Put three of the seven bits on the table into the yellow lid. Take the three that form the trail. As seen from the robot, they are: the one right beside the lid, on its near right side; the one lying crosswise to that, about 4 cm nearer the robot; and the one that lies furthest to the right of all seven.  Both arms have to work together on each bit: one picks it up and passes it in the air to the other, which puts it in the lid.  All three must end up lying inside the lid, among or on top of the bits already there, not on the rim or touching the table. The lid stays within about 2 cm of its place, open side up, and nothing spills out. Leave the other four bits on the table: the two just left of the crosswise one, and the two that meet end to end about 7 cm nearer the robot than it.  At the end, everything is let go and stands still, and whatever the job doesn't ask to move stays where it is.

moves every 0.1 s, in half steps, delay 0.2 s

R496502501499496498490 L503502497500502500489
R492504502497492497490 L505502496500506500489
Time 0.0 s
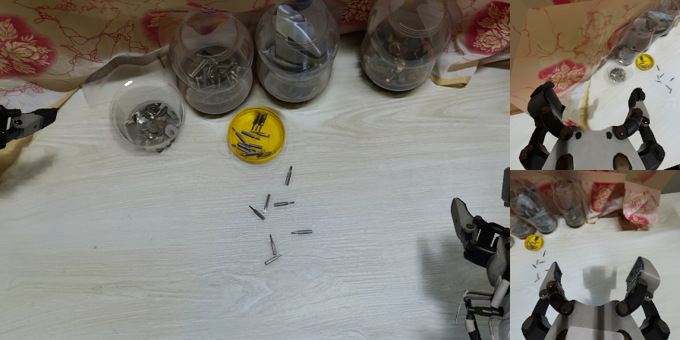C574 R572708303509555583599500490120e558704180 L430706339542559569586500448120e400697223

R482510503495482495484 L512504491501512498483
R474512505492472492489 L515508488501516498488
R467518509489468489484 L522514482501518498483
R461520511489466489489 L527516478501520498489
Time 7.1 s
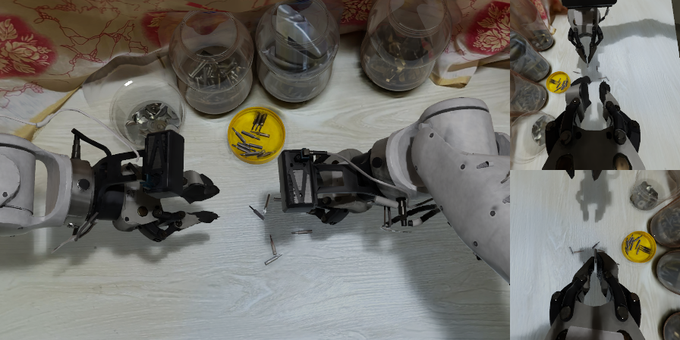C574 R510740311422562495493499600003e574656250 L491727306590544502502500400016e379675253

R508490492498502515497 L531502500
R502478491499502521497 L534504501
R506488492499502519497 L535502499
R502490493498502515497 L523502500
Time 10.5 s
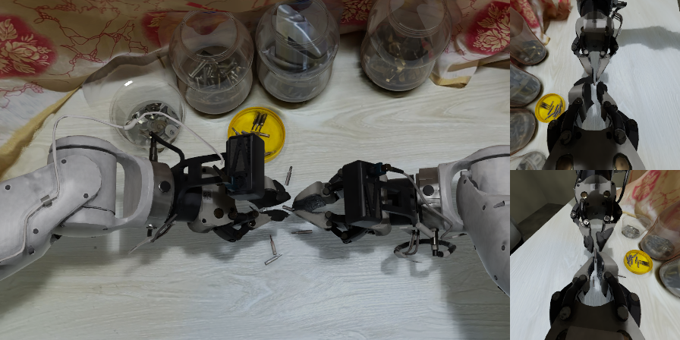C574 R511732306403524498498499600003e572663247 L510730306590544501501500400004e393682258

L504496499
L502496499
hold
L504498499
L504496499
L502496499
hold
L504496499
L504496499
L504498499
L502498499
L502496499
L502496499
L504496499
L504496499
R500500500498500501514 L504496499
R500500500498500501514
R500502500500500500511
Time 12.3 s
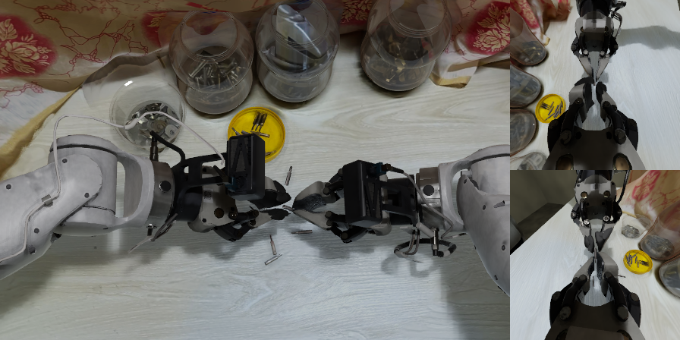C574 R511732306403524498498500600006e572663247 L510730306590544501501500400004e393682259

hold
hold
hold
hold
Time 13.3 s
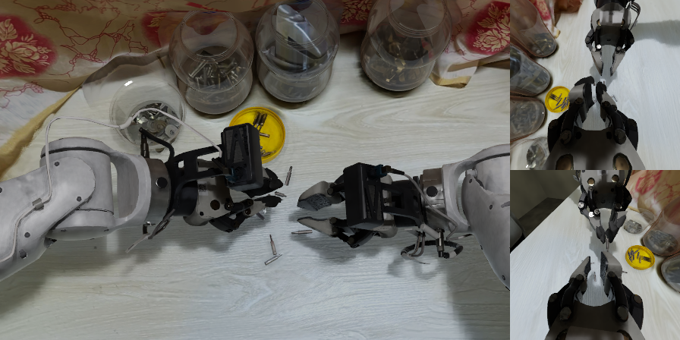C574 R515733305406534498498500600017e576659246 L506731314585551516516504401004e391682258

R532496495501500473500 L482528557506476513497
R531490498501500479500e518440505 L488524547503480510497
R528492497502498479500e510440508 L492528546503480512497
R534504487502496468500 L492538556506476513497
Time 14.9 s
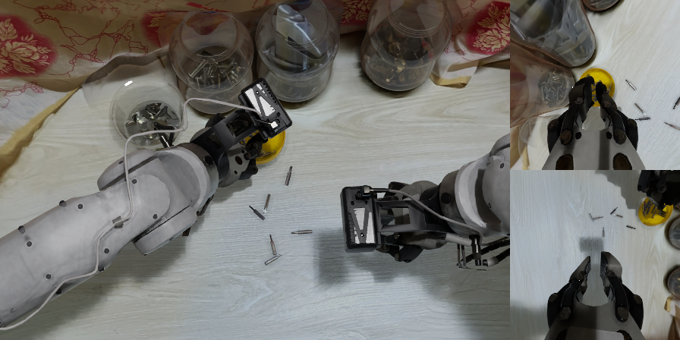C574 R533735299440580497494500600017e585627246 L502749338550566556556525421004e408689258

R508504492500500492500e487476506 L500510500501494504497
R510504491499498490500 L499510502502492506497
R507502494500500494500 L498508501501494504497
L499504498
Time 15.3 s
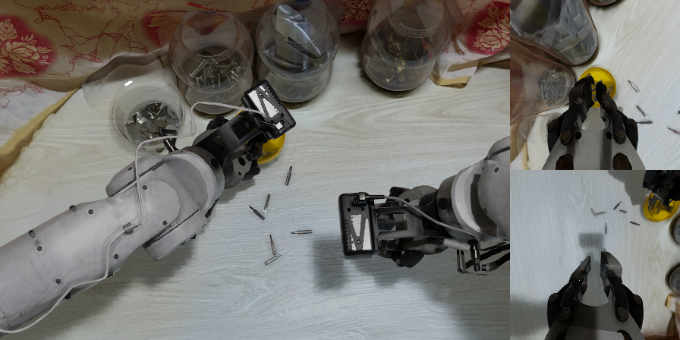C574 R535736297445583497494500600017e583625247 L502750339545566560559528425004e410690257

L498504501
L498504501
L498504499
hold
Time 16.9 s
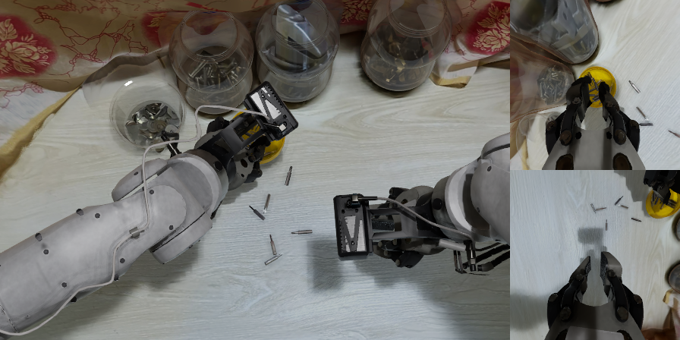C574 R534736298449586497494500600017e581623248 L502751339544566560560528425014e409690257

R478504510502498491500 L482446488497520488500
R476504511500498494500 L475440476496522486500
R480506510 L475450478497518488500
R479512508501498496500 L469458471497520488500
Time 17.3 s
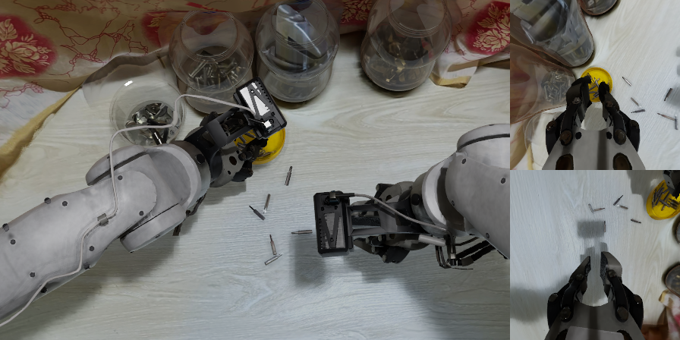C574 R531737299455589497494500600017e577622250 L500742335557565550550521416014e401687257

R478516510500498492500e467504517 L464460458494522487500
R477512508498498494500e467504517 L461470465495518491500
R481518507500498494500 L462474461495520491500
R484526509500500494500 L458472451494522487500
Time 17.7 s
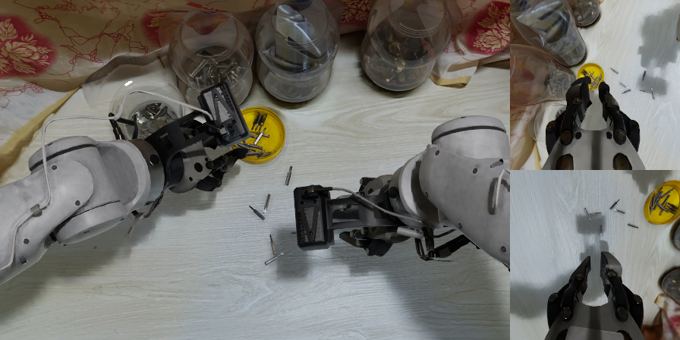C574 R527739302458591497493500600017e572623253 L494734328569561539539514409014e389682255

R481524505498498494500 L458478462497518488500
R483524505500498494500 L460482459495518491500
R483524505500498494500 L461484455495520489500e461476478
R485524504 L460486461495518491500e467478478
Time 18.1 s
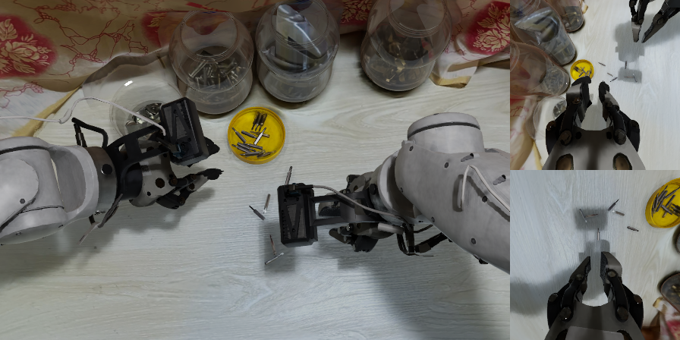C574 R525743303463593498493500600017e568626255 L486729318579555526526508404014e379676251

R490514503 L475494478496510495500
R492510500499500498500 L481492482498510494500
R492510500501500496500 L482492478498512492500
R492512500 L477498484496510495500
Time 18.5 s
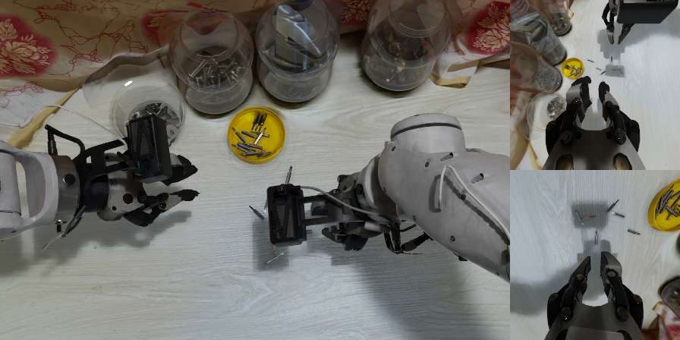C574 R523747304465594497493500600017e565628256 L481727312585550515515504401014e374672249

R493510498499498498500 L482498486497510497500
R494508500 L485498492499508496500
R494506500499498498500 L488498493499506496500
R496504499 L491500496
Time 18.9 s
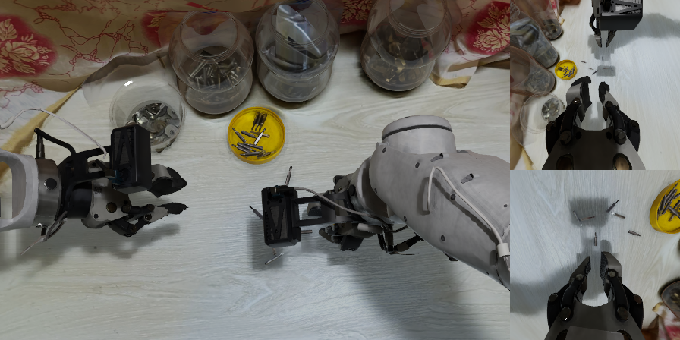C574 R523748304467594498493500600017e564629257 L478726308588547508508502400014e372670248

R495504497 L491500496499504498500
R498506499499500498500 L490496492499508496500
R496508499 L488498493497508497500e495482514
R496506499 L491498496499506498500e494482516
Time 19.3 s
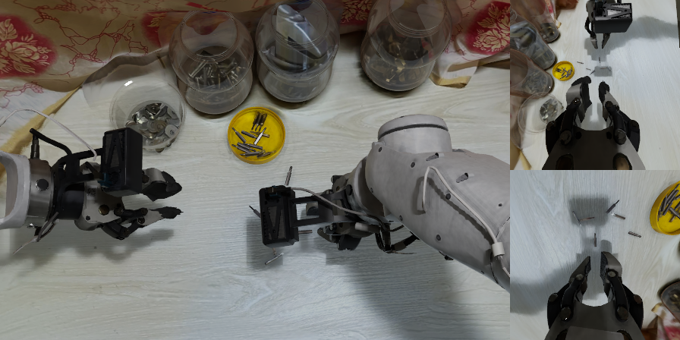C574 R522749304468595498493500600017e563630257 L477726306589544503503501400014e371669248

R496504499 L494500500
hold
hold
hold
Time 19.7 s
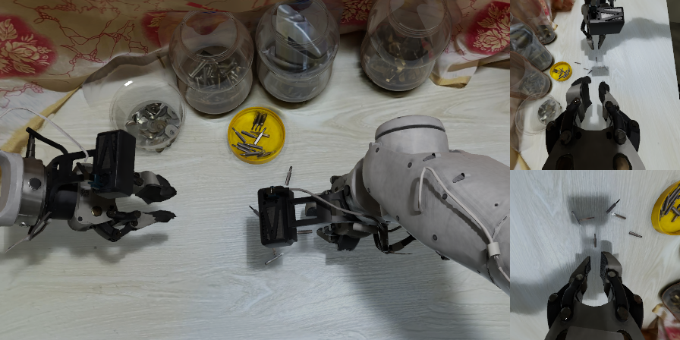C574 R522749305468595498493500600017e562630257 L476725306590544501501500400014e371667250

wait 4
R491508498
R485518498
R482526496
R485530498499502498500
R489526499
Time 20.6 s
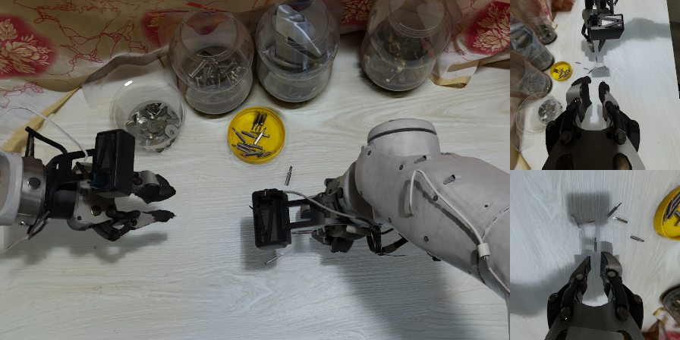C574 R520753304468595497492500600017e561633258 L475725306590544501501501400014e371667250

R491522498 Le497486511
R498516501 Le497484513
R500514500
R500508500
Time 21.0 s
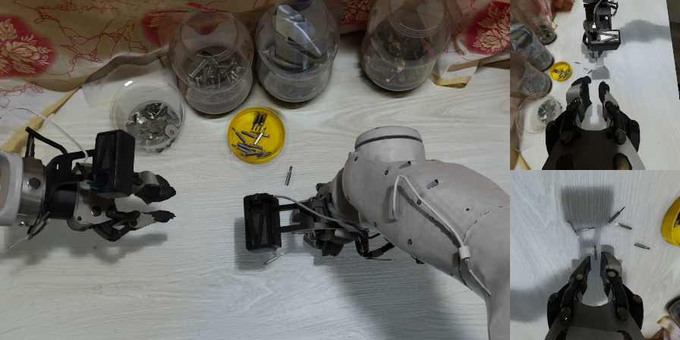C574 R518757304469595497494501600017e559636258 L475726306590544501501501400014e370666251

R501504498
R501504496500498500483
R501504496500498500483
R503504495500500500493
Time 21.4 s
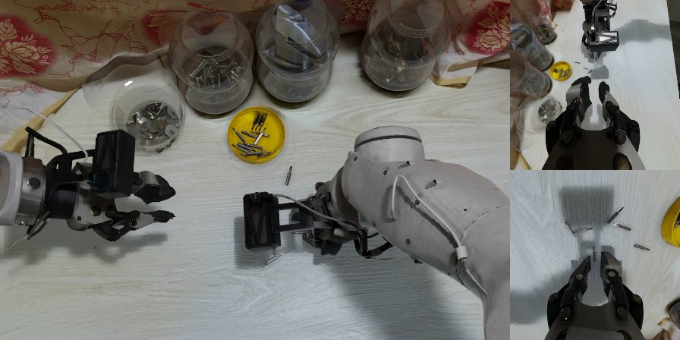C574 R518758305469595498493500600007e559637258 L475726306590544501501501400014e370665251

R503504495
R503504495
R503504495
R503504495
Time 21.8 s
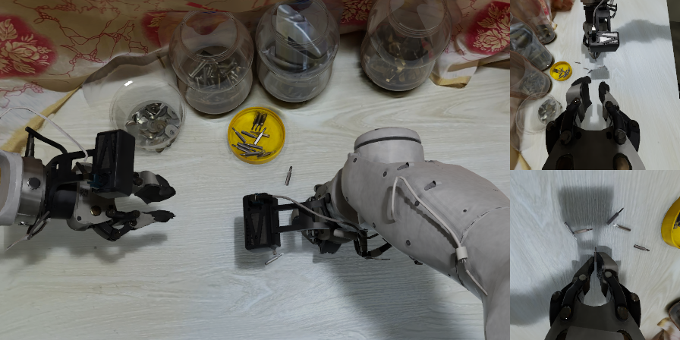C574 R518758305468595498493499600003e559637258 L475725306590544501501501400014e370665251

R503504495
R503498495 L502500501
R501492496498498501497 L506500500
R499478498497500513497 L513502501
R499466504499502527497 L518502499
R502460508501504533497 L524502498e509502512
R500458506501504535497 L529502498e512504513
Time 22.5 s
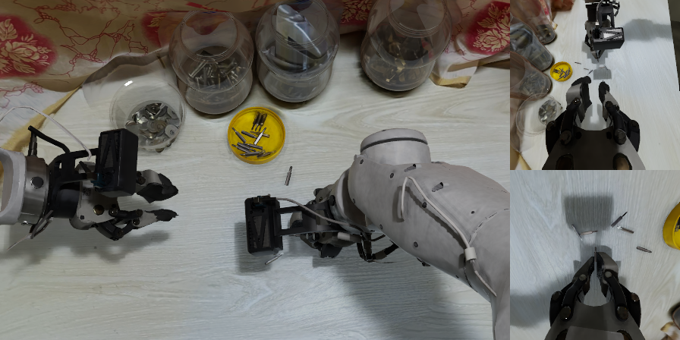C574 R517755303459591496493501600003e562637257 L477726306590544501501501400014e371666252

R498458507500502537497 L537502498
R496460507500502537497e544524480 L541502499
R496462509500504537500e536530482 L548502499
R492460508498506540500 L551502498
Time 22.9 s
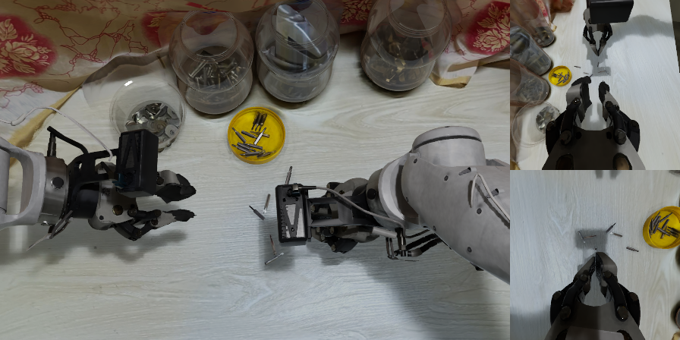C574 R516746304434575496494500600000e572640254 L484727306590544501501501400014e375669255

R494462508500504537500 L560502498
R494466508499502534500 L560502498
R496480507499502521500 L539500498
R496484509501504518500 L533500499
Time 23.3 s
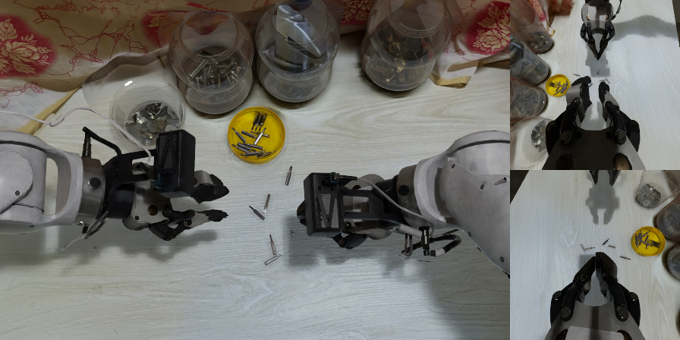C574 R514739304418557496496500600000e575645251 L494727306590544501501501400014e380673257

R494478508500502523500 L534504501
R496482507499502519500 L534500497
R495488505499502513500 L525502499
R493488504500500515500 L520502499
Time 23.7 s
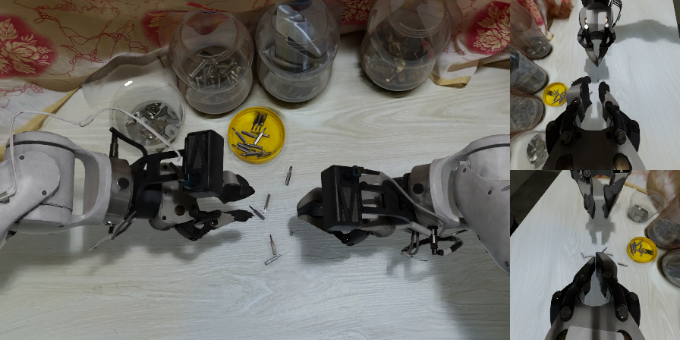C574 R513735305411545498497500600000e575650250 L500727306590544501501501400014e384676258

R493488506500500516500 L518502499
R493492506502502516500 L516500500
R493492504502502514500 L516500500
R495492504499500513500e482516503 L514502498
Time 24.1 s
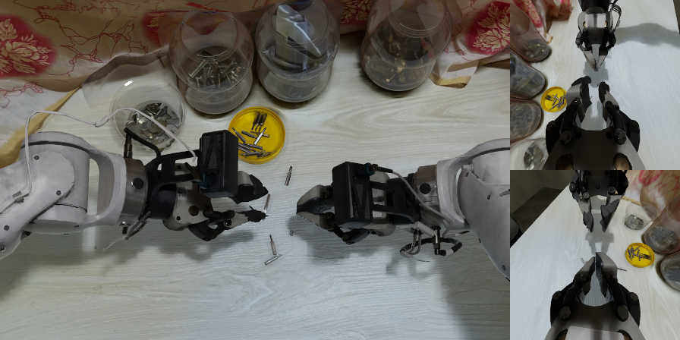C574 R512733305406533498498500600000e573656250 L504728306590544501501500400014e387677259

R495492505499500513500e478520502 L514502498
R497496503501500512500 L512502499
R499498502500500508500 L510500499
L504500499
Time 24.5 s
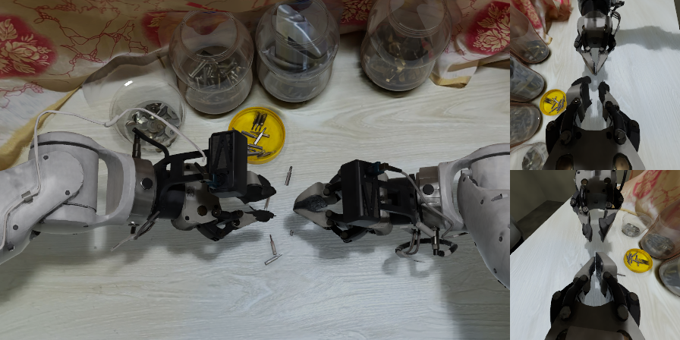C574 R511732306403524499498500600000e570659250 L506728306590544501501500400014e388678260

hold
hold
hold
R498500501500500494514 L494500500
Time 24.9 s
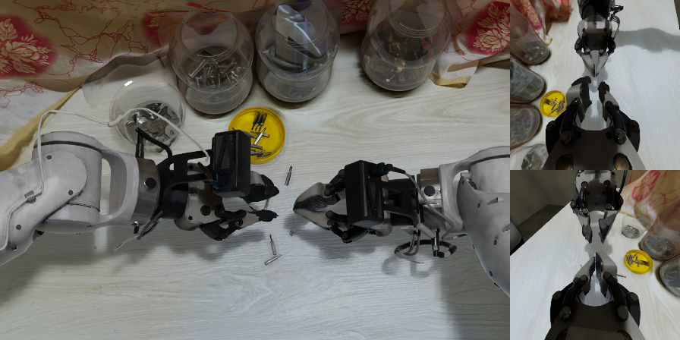C574 R511732306403523498498500600000e570660250 L506728306590544501501500400014e388678260

R499502498501500487507 L485500498
R504500499502502477506 L468500498499500498500
R504502501502502468500 L458500499499500496500
R502498499501500466505 L452502501499500496500
R501504498501500465500 L454502498
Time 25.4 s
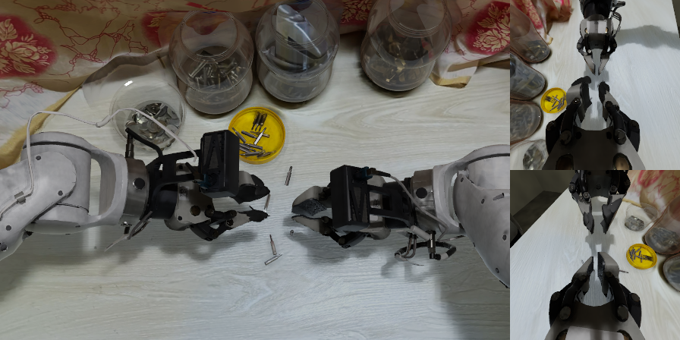C574 R511735305409540499499500600007e573652251 L501728307591542501501500400014e385676258

R503508497501500465506 L452502499501500496500
R503508497501500465500 L454500498
R501510498501498465500 L452504499499500498500
R499510498501498465500 L454502498499500496500
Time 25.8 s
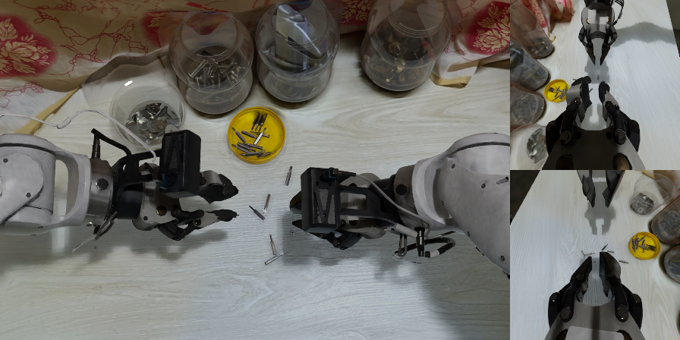C574 R512738304423564499499500600014e575639252 L492728306592539501501501400014e380673256

R500512500502500462500 L456504499
R499512498500498463500 L456504499499500498500
R497512497501498465500 L461502500499500496500
R498512501501500465500 L465504501
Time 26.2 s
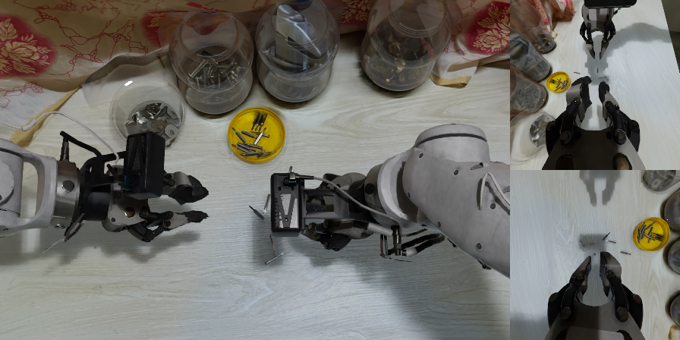C574 R513742304446584499499501600014e569630255 L482727306593536501501500400014e375670254

R498504499501498479500 L479504499
R498504501501498481500e479490506 L483502498501500498500
R504510501501500473500 L483500498
R492504500501500479500 L482504501e491484505
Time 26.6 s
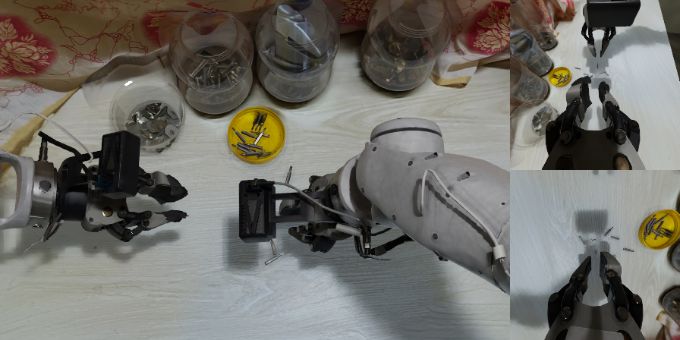C574 R514744303461592499499501600014e562626257 L479727306594534501500501400014e373668253

R494502502501498479500 L484502500499500498500e493484506
R501504502501500473500 L485502500
R499502502502500477500 L488504501499500498500
R499502502502498477500 L488500501
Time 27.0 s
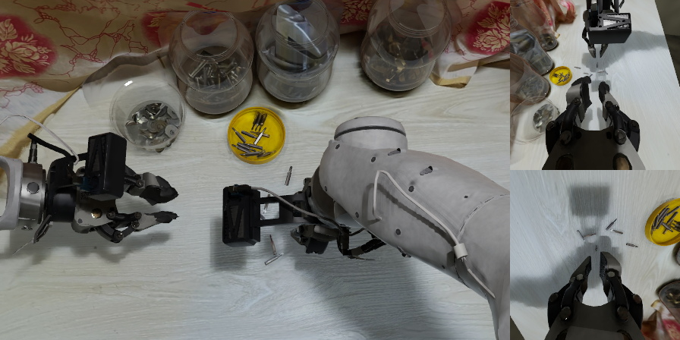C574 R514746303481598499499501600014e554625259 L475727306595533501501500400014e372666253

R503504503500500471500 L487502499499500498500
R497502503500500477500e476514504 L491502498
R497500503502500485500e494516502 L493504498499500498500
R496500501 L495502497
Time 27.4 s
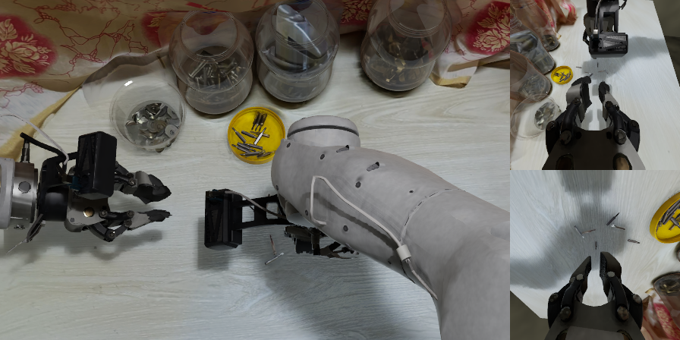C574 R515746303498600499498501600014e548625260 L474727306595531501501501400014e372666253

R496500501 L496504499e497492505
Le497492505
hold
hold
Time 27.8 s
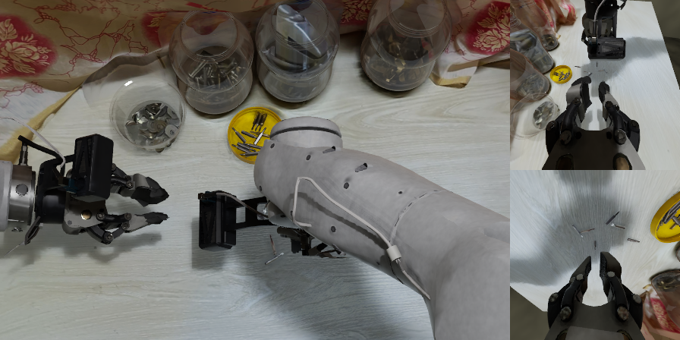C574 R515747304500600500499500600014e547627260 L473728306595531500500500400014e372666253

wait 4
R496508499
R494516500
R495522497
R499524498e511530501
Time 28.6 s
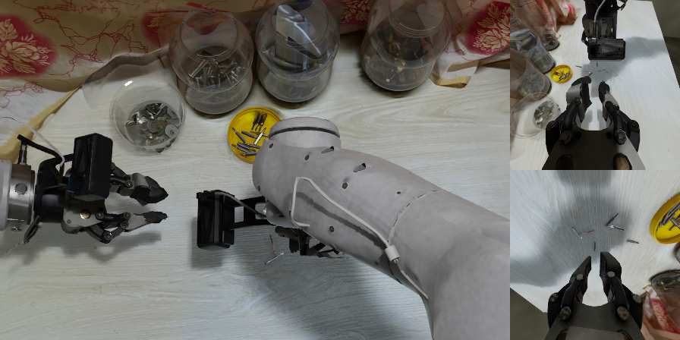C574 R513748304500600500499500600014e547629260 L473728306595531501500500400014e371665253

R502518499e515526500
R499514498
R500514500
R502514501
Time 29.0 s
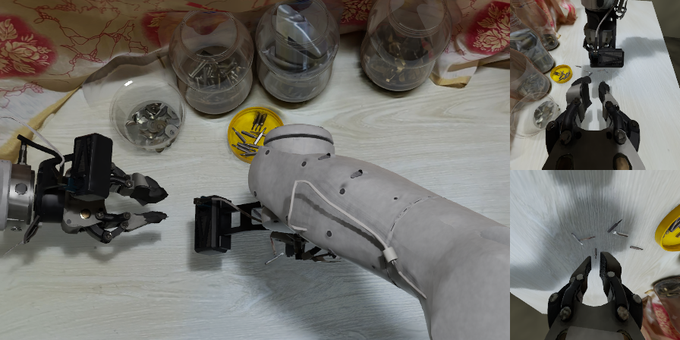C574 R513752303500600500499500600014e548632260 L473728306595531501500500400014e371665253

R502512501
R502512499
R502510499e512518499
R502506499e514516498
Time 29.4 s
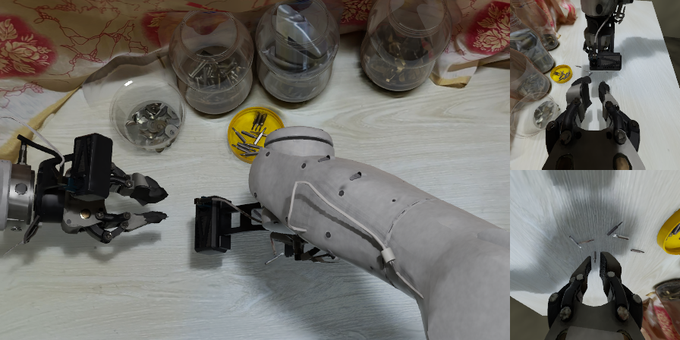C574 R513754303500600500499500600014e548635260 L473728306595531501500500400014e371665253

R500504500499500502485
R502502499498500501485
R504500501500500500495
hold
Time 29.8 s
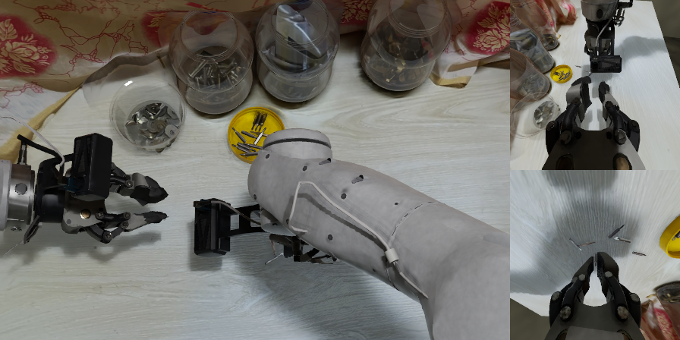C574 R513755303500600499499501600003e549637260 L473728306595531501500500400014e371665253

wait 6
R500498500 L502500499
R500494500 L504500499
R501488502500500506498 L508500500
R501482502499502513498 L510500499
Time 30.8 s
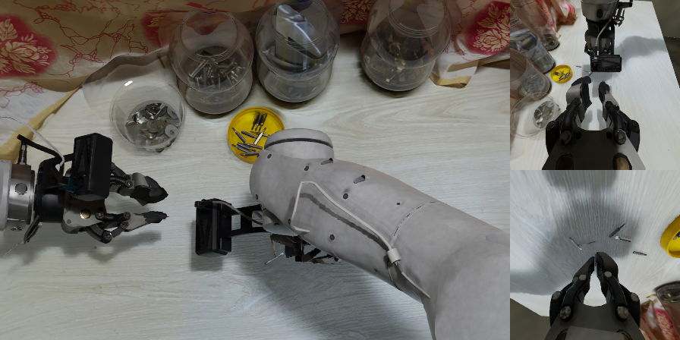C574 R513755303500600499498501600003e550636260 L473728306595531501501500400014e372665254

R501478504501502525498 L516500498
R497474503501500535498 L520500497
R502474501500500537498 L526500497
R501474502500502539498e575512478 L529500498
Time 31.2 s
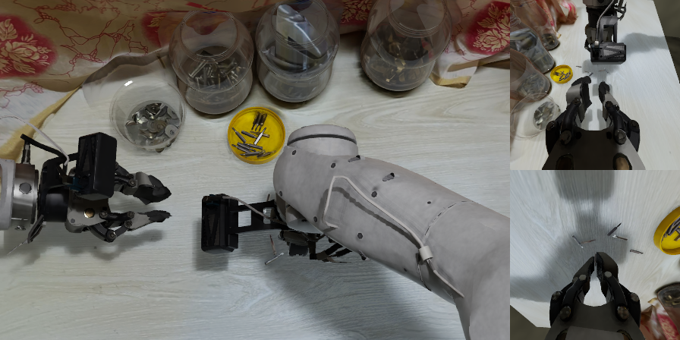C574 R512751303482598499498500600003e558634258 L475728306595531501501500400014e372666254

R501476502500502539498e572520474 L532500497
R498478501498502540498 L532500497
R498478501498502540498 L537502498e514508513
R501478504498502540498 L541502497e518510514
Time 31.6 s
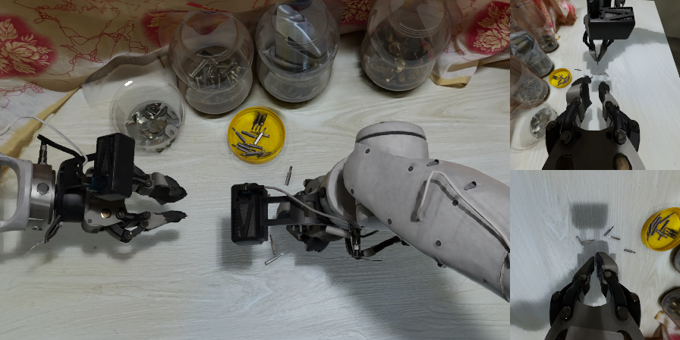C574 R511745303454589499498500600003e571636254 L480729306595531501501500400014e375668255

R503478503498502538498 L545502498
R503480503500502537498 L547502498
R501480504500502539498 L549502499
R501480504498502540498 L551502498
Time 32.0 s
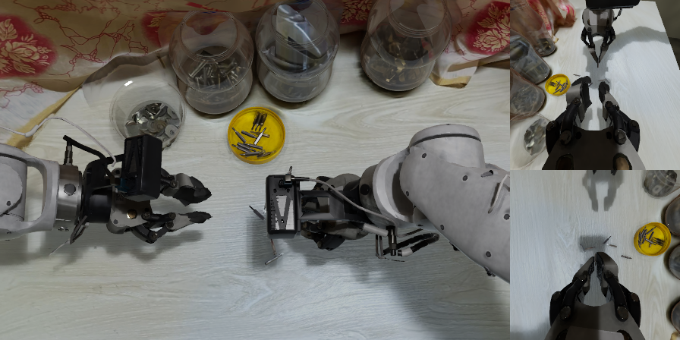C574 R511740304431572499498500600003e578642250 L489729306595531501501500400014e379671257

R504482505497502536498 L549502499
R504486505498502532498 L543502499
R504492505500502523498 L531502500
R501494504499502521498 L527500499
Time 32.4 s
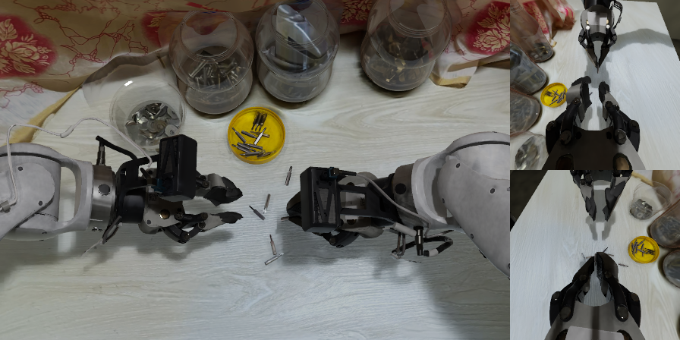C574 R511735304414550498498500600003e580650248 L498730306595531501501500400014e384675259

R499492504500500523498 L525500499
R497496503499500521498 L522500498
R497498503500500515498e475518509 L516500498
R497498503500500516498e471520508 L514502498
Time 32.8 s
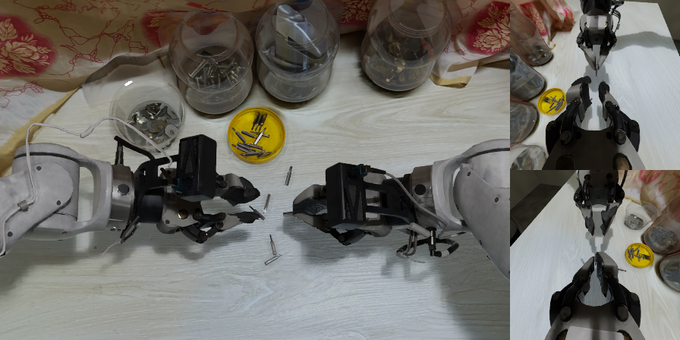C574 R511733305407536499498500600003e577656247 L502730307595531501501500400014e387677260

R501498502499500519498 L516502500
R500502500499500519498 L518500499
R498504501498500515498 L514500498
R498504501499500513498 L510500497
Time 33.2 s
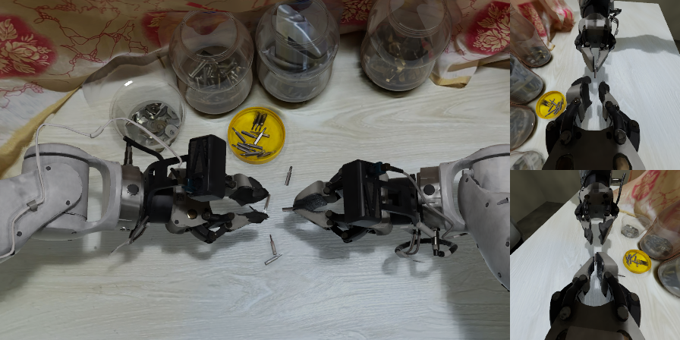C574 R511731306402522499499499600003e572662248 L505730307595531501501500400014e388677261

R498504501 L506500498
R498508499 L506500498
R498502499 L504500499
L504500499
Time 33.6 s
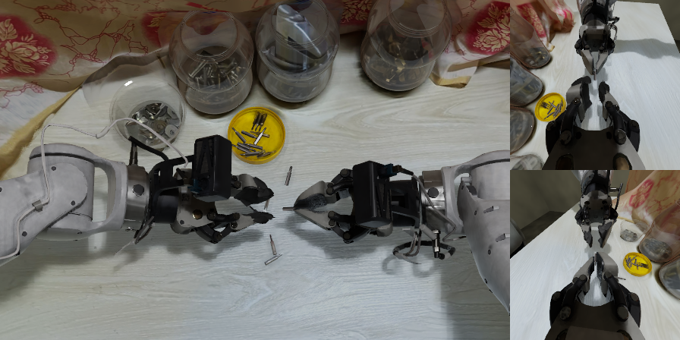C574 R511731306401517499499499600003e567668247 L506730307595531501501500400014e389678261

hold
L503500497
L503500497
L503500497
